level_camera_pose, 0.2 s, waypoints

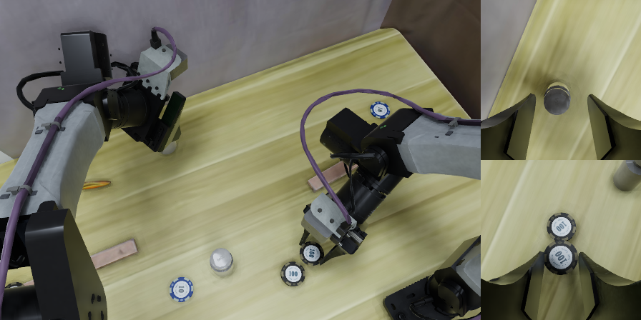R 120 652 151, -59 55 -59, -71 1 71, 39. L -136 617 370, 47 72 51, 75 -2 -66, 60. Camera 702, 0 90 43, 100 0 0
R530663288441555441429501571039 L466654342547572551575498434060

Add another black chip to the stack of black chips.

R528663286441555441430501571026 L465655342546572551575499434060
